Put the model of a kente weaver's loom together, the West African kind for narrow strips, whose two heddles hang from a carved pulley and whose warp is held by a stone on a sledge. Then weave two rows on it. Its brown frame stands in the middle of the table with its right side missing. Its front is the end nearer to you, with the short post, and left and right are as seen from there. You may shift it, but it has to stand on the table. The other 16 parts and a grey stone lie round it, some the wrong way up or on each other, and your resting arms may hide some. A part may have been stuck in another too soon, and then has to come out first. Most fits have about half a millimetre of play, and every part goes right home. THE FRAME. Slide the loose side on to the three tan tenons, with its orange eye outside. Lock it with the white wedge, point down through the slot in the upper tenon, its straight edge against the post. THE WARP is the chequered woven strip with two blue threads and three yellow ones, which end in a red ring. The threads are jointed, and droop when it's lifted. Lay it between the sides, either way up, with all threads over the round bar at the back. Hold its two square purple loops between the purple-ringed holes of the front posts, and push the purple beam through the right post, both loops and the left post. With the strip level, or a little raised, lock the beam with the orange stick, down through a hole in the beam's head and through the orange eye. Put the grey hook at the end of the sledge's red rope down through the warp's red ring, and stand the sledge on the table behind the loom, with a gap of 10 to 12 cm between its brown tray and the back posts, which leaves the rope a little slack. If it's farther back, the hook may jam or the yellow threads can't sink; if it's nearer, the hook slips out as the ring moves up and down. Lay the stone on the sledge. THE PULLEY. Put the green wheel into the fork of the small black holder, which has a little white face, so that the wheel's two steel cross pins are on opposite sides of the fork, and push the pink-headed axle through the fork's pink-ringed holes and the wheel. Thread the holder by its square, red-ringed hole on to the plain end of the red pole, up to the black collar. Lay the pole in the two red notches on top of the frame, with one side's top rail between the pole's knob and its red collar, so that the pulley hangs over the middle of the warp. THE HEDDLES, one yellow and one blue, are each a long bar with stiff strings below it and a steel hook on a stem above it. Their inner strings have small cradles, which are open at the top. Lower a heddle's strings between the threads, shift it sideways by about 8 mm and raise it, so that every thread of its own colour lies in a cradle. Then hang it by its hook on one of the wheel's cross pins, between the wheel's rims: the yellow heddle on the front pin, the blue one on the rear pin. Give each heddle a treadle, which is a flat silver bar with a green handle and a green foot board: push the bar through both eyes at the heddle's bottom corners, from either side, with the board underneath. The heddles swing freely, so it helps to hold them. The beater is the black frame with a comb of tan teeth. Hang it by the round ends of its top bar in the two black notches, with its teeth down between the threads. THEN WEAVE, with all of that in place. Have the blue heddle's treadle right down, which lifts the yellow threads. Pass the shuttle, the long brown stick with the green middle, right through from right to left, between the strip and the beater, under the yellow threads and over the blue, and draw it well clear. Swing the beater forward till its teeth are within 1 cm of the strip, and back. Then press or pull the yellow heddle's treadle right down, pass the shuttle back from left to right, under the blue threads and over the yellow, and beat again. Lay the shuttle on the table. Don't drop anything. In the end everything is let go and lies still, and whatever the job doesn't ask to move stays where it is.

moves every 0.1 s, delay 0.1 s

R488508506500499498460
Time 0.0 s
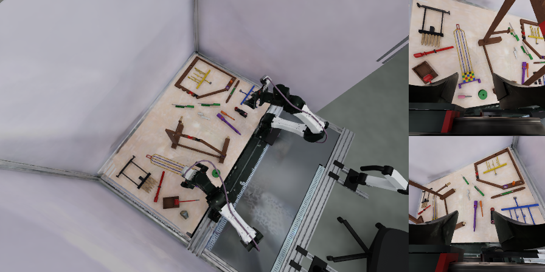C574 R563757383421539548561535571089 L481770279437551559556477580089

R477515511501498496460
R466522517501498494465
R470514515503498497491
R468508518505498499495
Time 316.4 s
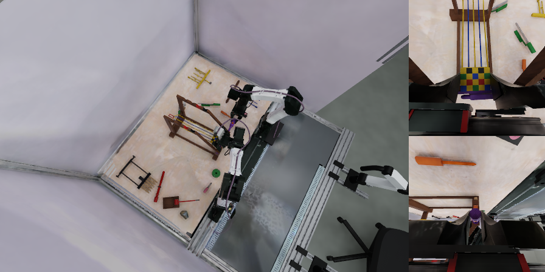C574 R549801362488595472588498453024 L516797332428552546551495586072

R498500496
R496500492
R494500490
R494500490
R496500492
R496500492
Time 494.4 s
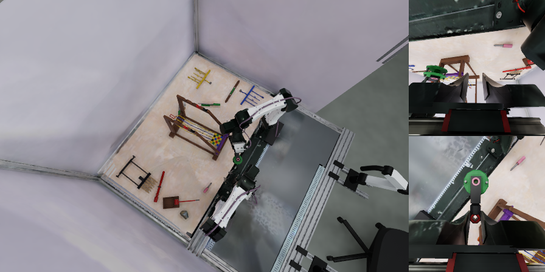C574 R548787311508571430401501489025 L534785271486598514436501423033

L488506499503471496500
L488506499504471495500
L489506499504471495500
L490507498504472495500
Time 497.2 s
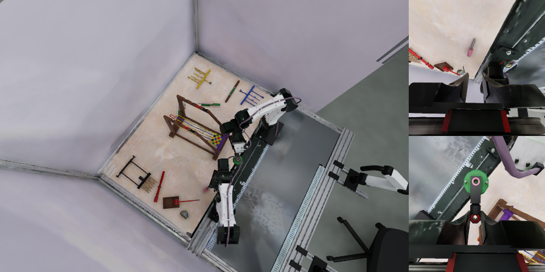C574 R548787311508571430401501489025 L514797256485599498595514471033

L499506503506479500500
L500504505505487500500
L501502506504494500500
L500501507504497500500
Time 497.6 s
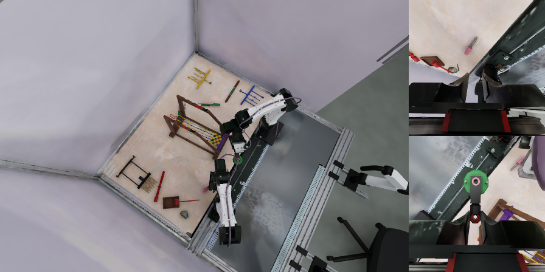C574 R548787311508571430401501489025 L514798255486599497599514490033

L499501507503498500500
L499501506503499500500
L499501506503499500500
L499501507503499500500
L499501506503499500500
L499501506503499501500
L499501507503499501500
L499501507503499501500
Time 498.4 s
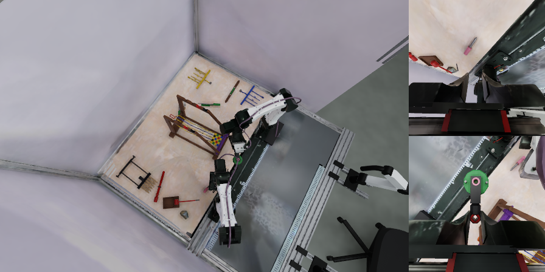C574 R548787311508571430401501489025 L514798255486599497599514492033

L499501506503500501500
L499501507503500501500
L498501506503500501500
L498501506503500500500
L498501506503500500500
L499501507503500501500
L499501507503500501500
L499501507
L498501506
L498501506
L498501506
L499501507
L499501507
L499501506
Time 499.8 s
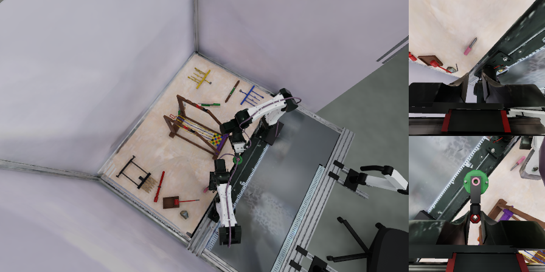C574 R548787311508571430401501489025 L514798255486599497599514493033

L498503503503492500500
L498504501503484500500
L497506500504477500500
L497506500504474500500
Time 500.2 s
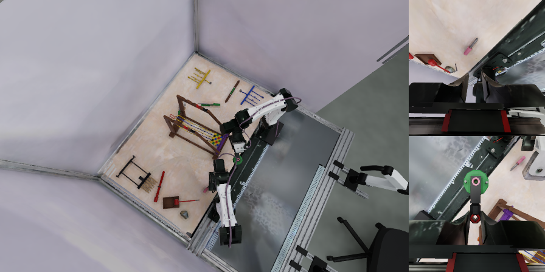C574 R548787311508571430401501489025 L514799255486599497599514500033

L498507501505473500500
L499506502505472500500
L499507502505472500500
L499506502505471500500
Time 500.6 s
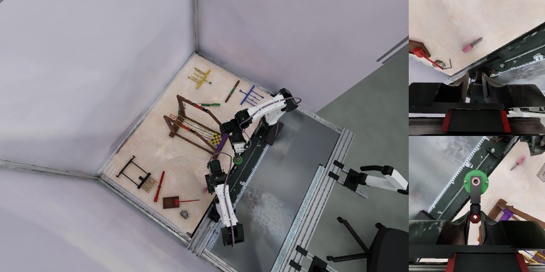C574 R548787311508571430401501489025 L513800254487599496596514526033

L498507502505471500500
L498506503505471500500
L498506504505471501500
L498506504505471501500
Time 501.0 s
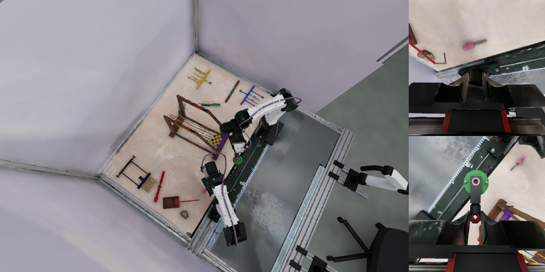C574 R548787311508571430401501489025 L513802253488599495584513552033

L497507504505471501500
L497507504504471501500
L496506504504471501500
L496506504504472501500
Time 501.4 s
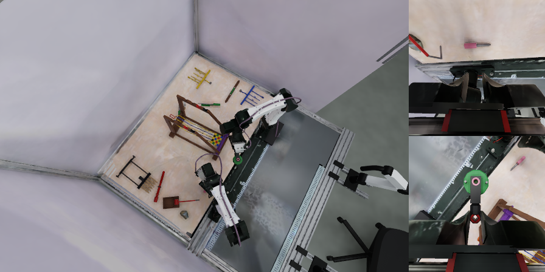C574 R548787311508571430401501489025 L512804252489599494567512574033

L495506504504471501500
L495507504504471501500
L495506505504471502500
L495506505504471502500
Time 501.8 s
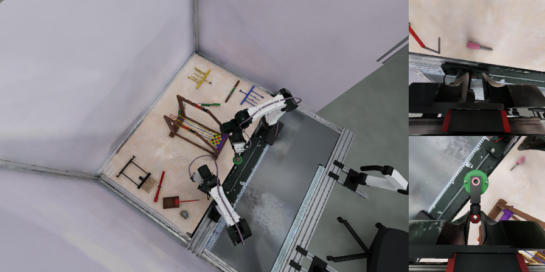C574 R548787311508571430401501489025 L512805252491599493543510590033

L494506505504471502500
L493506504504471502500
L493506504504471502500
L492506504504471502500
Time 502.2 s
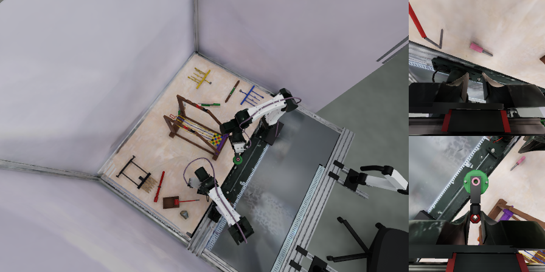C574 R548787311508571430401501489025 L511807252492599493517509598033

L492505504504471502500
L491505504504471502500
L491505503503472502500
L491506503503472502500
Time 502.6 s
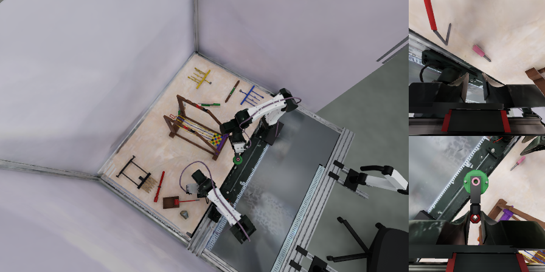C574 R548787311508571430401501489025 L509808252493600493489506599033

L490506503503472502500
L490506502503471502500
L489505502503471502500
L489505501503471503500
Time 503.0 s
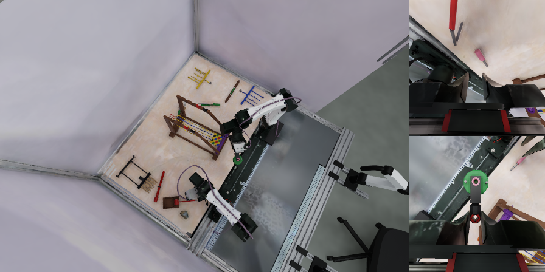C574 R548787311508571430401501489025 L507810252495600493462505592033

L489505501503472503500
L489505500503472503500
L491504501502479502500
L491504501502479502500
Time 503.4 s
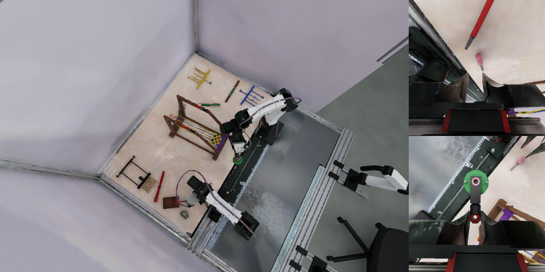C574 R548787311508571430401501489025 L505811251495600493439502579033

L490504500502478502500
L492504500501482501500
L493503500501488501500
L496502502501494501500
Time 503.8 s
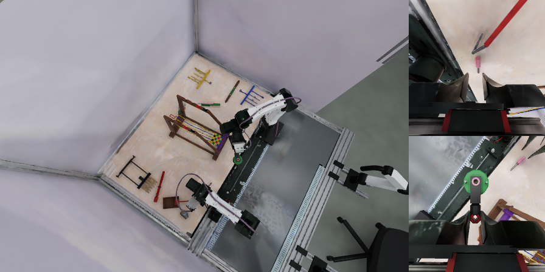C574 R548787311508571430401501489025 L504812251495600493425501566033

L496501501500497501500
L497501500
L498501500
L497501500
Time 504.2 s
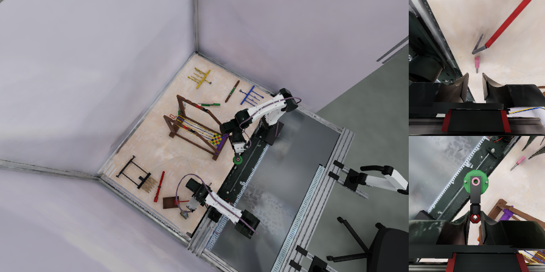C574 R548787311508571430401501489025 L503812251495600494423500564033

L497501500
L498501500
L497501500
L497501500
L498501500
L497501500
L497501500
L497501500
L497501500
L497501500
L498501500
hold
